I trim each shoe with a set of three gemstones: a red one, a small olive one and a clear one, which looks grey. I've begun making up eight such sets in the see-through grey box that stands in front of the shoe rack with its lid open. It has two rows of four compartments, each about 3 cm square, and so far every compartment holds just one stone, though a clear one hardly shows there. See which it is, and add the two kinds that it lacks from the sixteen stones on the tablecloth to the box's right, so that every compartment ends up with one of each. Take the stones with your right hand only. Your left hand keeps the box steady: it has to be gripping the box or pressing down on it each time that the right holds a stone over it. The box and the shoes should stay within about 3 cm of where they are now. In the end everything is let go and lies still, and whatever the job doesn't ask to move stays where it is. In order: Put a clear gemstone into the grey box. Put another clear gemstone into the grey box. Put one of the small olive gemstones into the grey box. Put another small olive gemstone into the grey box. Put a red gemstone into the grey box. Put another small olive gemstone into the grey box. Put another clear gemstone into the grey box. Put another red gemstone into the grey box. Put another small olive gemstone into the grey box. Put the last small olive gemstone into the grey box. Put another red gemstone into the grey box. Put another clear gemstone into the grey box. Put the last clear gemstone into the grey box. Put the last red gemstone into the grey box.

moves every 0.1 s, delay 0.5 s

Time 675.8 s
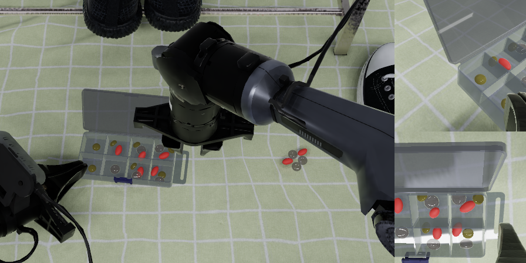C565 R506667321498600502600502490024 L467672315564546562570500428000

R531506523499500500500 L498507502
R524505518 L498507502
R518505518499501499500 L498506502
R514504519499501499500 L498506502
R510502518499501499500 L498507502
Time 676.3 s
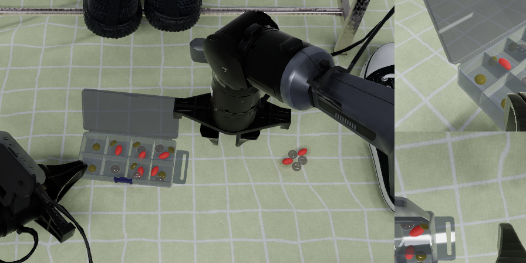C565 R519669326500600500600500491024 L467672315564546562570500428000

R507505512 L498507502
R503508506 L498506502
R501507503 L498507502
R501507502 L498507502
R501507503 L498506502
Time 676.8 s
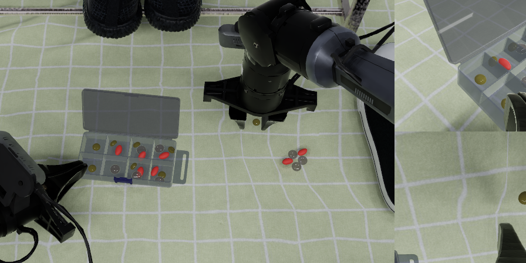C565 R527672334501600499600499490024 L467672315564546562570500428000

R501508502 L498506502
R502509501 L498507502
R502509501 L498507502
R502507501 L498506502
R502506501 L498506502
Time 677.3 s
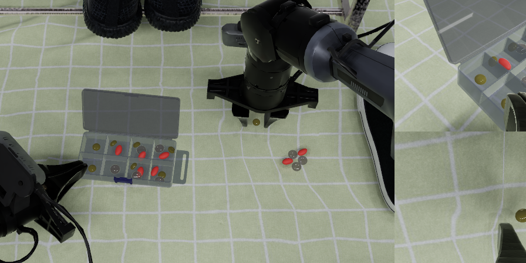C565 R528675335501600498600499490024 L467672315564546562570500428000

R502505501 L498507502
R502503501 L498507502
R502502501 L498507502
R502502501 L498506502
R502502501 L498506502
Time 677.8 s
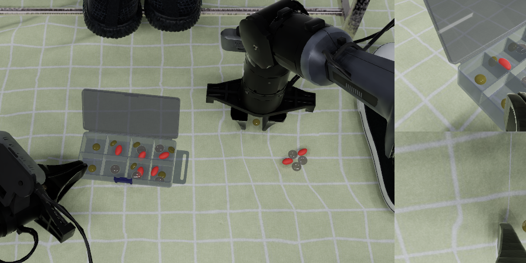C565 R528678335501600498600499490024 L467672315564546562570500428000

R502502501 L498507502
R502502501 L498507502
R502502501 L498506502
R502501500 L498506502
R502501500500500500476 L498507502
R502502500500500500476 L498507502
R502501499499500499490 L498506502
R502501498499500499491 L498506502
R501501498499500499491 L498507502
R501501498499500499491 L498507502
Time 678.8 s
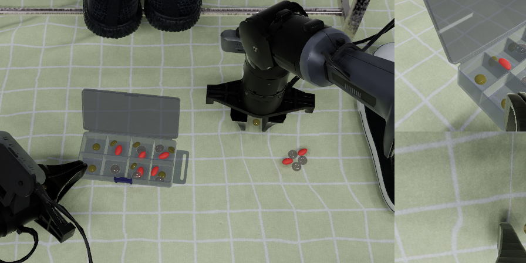C565 R528679336501600499600499490010 L467672315564546562570500428000

R501489498 L498506502
R501478499 L498506502
R491472491500500501491 L498507502
R479468485502500503491 L498507502
R466469483504500504491 L498506502
R457474480504500504491 L498506502
R455478480503501504491 L498507502
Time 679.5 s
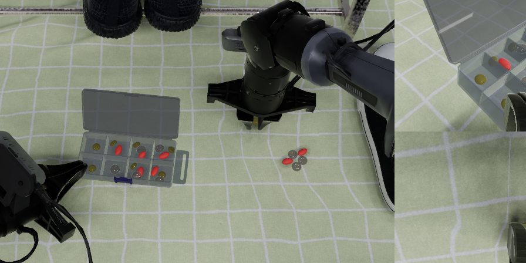C565 R529679335502600497599497490009 L467672315564546562570500428000

R467481488503502504491 L498507502
R466481490503502505491 L498507502
R461483489503502505491 L498506502
R455483487504501505491 L498506502
R465486489503501504491 L498507502
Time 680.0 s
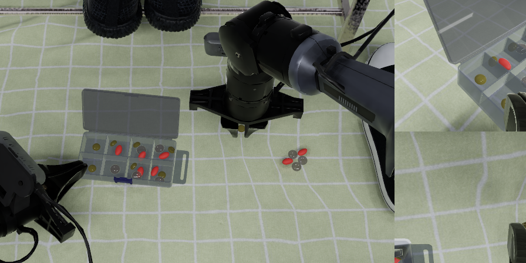C565 R519672328502600498600498491009 L467672315564546562570500428000

R465490489502501504491 L498507502
R462491489502501504491 L498506502
R455491488502501504491 L498506502
R465490490502501504491 L498507502
R465491490502501503491 L498506502
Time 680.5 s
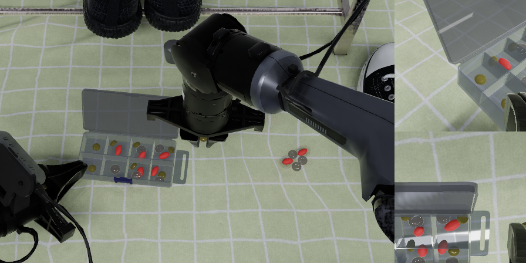C565 R505669323498600501600502491009 L467672315564546562570500428000

R464492491502501503491 L498506502
R462493492502501503491 L498506502
R465493491502500503491 L498507502
R476492494501500503491 L498507502
R481492497 L498506502
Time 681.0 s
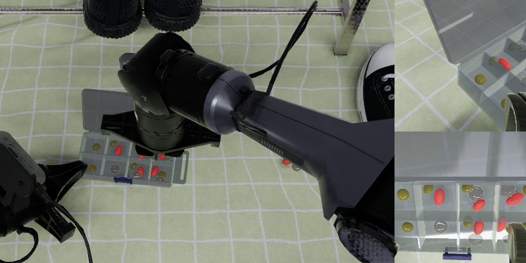C565 R493669319496600502599504491009 L467672315564546562570500428000

R482493498 L498506502
R481494499 L498507502
R483494498 L498507502
R486495497 L498506502
R490496497 L498506502
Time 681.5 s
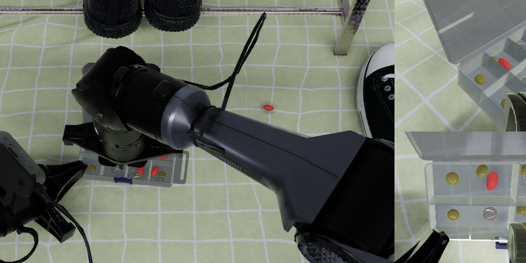C565 R482670316495600503599505491009 L467672315564546562570500428000

R492498498 L498507502
R492499499 L498507502
R493498499 L498506502
R493496499 L498506502
R494494498 L498507502
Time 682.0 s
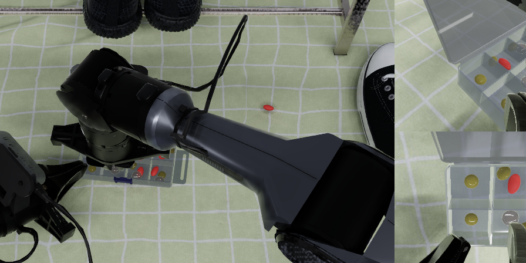C565 R479672317495600503599505490009 L467672315564546562570500428000

R494494498 L498506502
R494494498 L498506502
R494494499 L498507502
R496494499 L498506502
R497494500 L498506502
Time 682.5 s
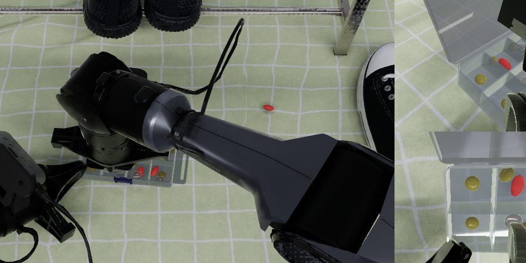C565 R479674317496600503599505490009 L467672315564546562570500428000

R498495501 L498507502
R498496501 L498507502
R498497501 L498506502
R499498500 L498506502
R499498500 L498507502
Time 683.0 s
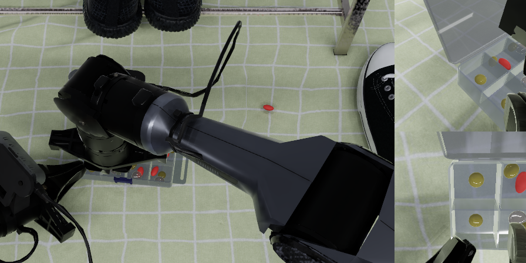C565 R478674316495600503599505490009 L467672315564546562570500428000

R499498500 L498507502
L498506502
L498506502
L498507502
R499503500 L498507502
R500508500 L498506502
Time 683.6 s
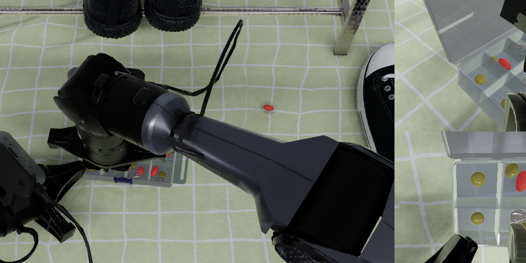C565 R478673316494600504599506490009 L467672315564546562570500428000

R500507500 L498506502
R501506499 L498507502
R503507498499501498514 L498507502
R503507498499501498506 L498507502
R503507498 L498506502
R504507498 L498506502
R504506498 L498507502
R503506499 L498507502
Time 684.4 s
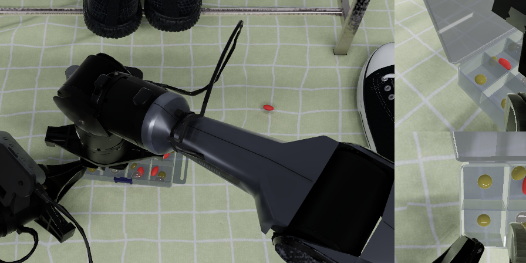C565 R477673317492600505599508490012 L467672315564546562570500428000

R502505499 L498506502
R502493499 L498506502
R501482500 L498507502
R508479500500492499500 L498507502
R513478501501483499500 L498506502
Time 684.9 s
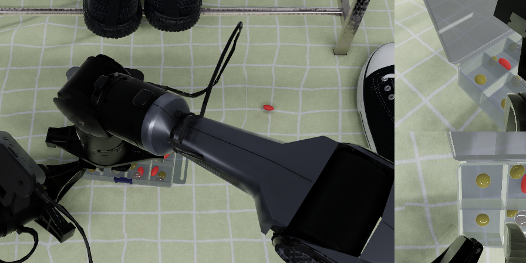C565 R477673316493600504599507489015 L467672315564546562570500428000

R524481504501477499507 L498507502
R535485506500475499507 L498507502
R541490511500475499500 L498506502
R540493514501475500500 L498506502
R538495516501475500500 L498507502
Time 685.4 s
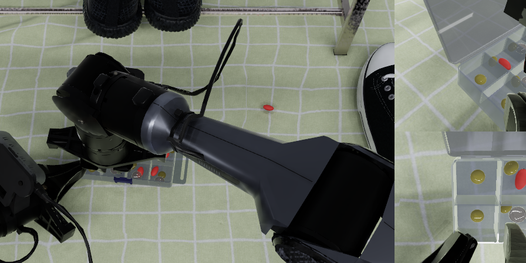C565 R478670316494600504600506496015 L467672315564546562570500428000

R537496516501475500500 L498507502
R537496517501475501500 L498506502
R536496518501475501500 L498506502
R536497519501474501500 L498507502
R535497520501474500500 L498507502
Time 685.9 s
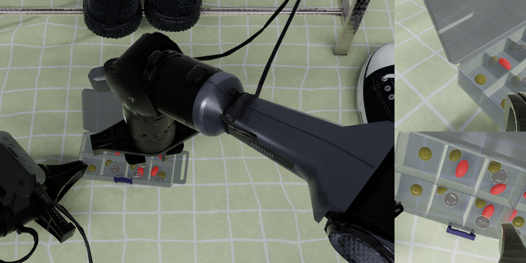C565 R495668319498600500595502530021 L467672315564546562570500428000

R535498521501474500500 L498506502
R535499521501475500500 L498506502
R535500522501475500500 L498507502
R535501523501475500500 L498507502
R533502525501475500500 L498506502
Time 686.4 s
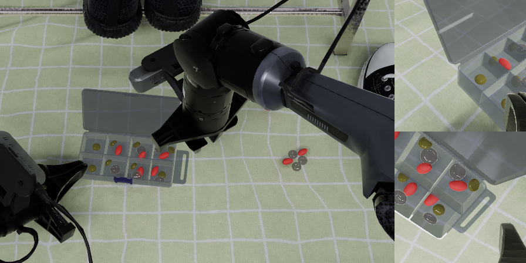C565 R511669325499600498579502561021 L467672315564546562570500428000

R530503525501476500500 L498506502
R520503519500482500500 L498507502
R513502517500482500500 L498507502
R510501517501480500500 L498507502
R507505513501484500500 L498506502
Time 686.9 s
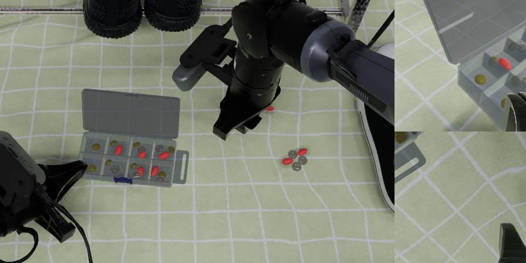C565 R526670334501600498554502584021 L467672315564546562570500428000

R504509508500491500500 L498507502
R502507505500497500500 L498507502
R501506504 L498506502
R500506505 L498506502
R500506505 L498507502
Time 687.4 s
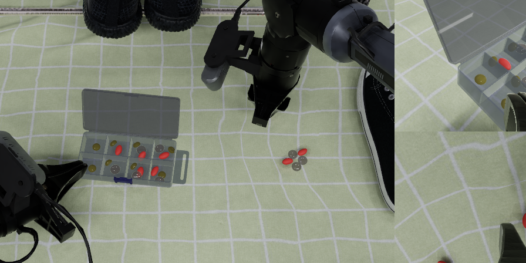C565 R532673341501600498530502595021 L467672315564546562570500428000

R501507504 L498507502
R502508502 L498506502
R502507501 L498506502
R502506502 L498507502
R502505502 L498507502
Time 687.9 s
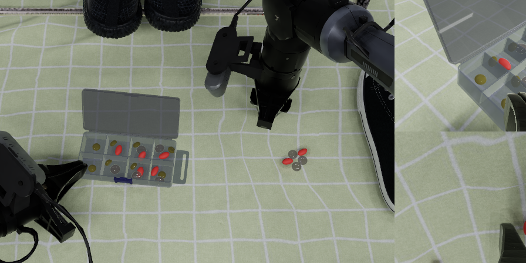C565 R532676341502600497528502596021 L467672315564546562570500428000

R502503502 L498507502
R502502502 L498506502
R502503502 L498506502
R502503502 L498507502
R502502502 L498507502
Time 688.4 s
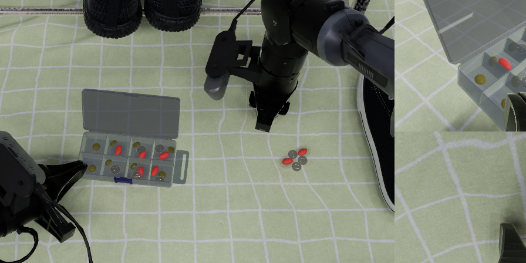C565 R532679341502600497528502596021 L467672315564546562570500428000

R502502502 L498506502
R501502502 L498506502
R501502501 L498507502
R501502501 L498507502
R501502500 L498507502
R501502499 L498506502
R501502499 L498506502
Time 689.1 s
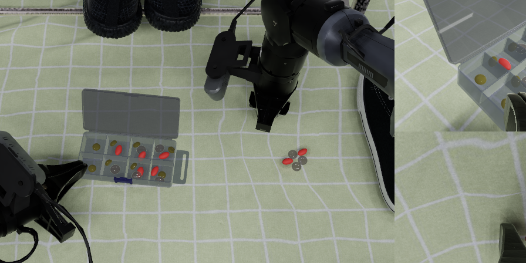C565 R532679341501600497527502596021 L467672315564546562570500428000

R501502499500500500478 L498507502
R501502499500500500478 L498507502
R500502497499499500492 L498506502
R500501496498499500492 L498507502
R500501496498499499492 L498507502
R500490496 L498506502
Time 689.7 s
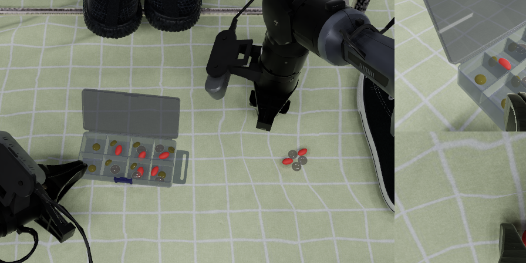C565 R532679343501600499527501596009 L467672315564546562570500428000

R500478496 L498506502
R494475491499508500492 L498507502
R487472488501516501492 L498507502
R475472485503523502492 L498506502
R468474479502525503492 L498506502
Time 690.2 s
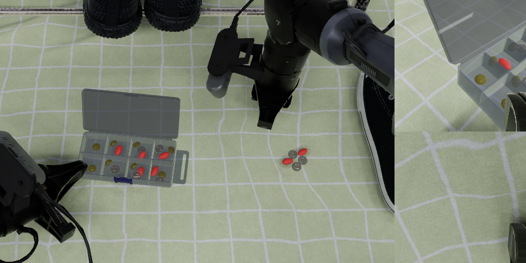C565 R532679343501600499527500596008 L467672315564546562570500428000

R464478476502525503492 L498507502
R463480476502525503492 L498507502
R461482478502525503492 L498506502
R460483479501525503492 L498506502
R459484481502526504492 L498507502
